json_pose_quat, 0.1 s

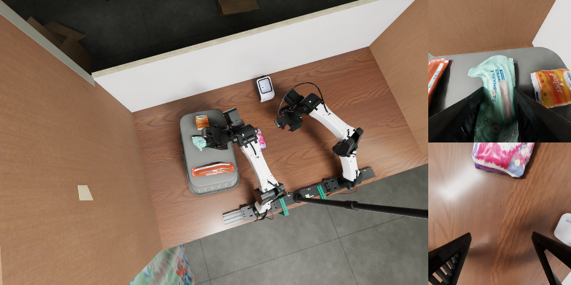R 410 -26 128, -3 14 -99, 98 21 0, 92. L 390 429 310, 16 75 -64, 97 -23 -2, 47. Camera 183 463 1190, 21 -7 -97, -29 -96 0
{"right": {"position": [0.410, -0.026, 0.128], "rotation": [0.056, -0.627, -0.776, -0.045], "gripper": 0.092}, "left": {"position": [0.390, 0.429, 0.310], "rotation": [0.269, -0.712, -0.560, -0.327], "gripper": 0.047}}

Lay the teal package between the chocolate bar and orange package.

{"right": {"gripper": 0.093}, "left": {"position": [0.388, 0.429, 0.308], "rotation": [0.266, -0.717, -0.558, -0.322], "gripper": 0.043}}
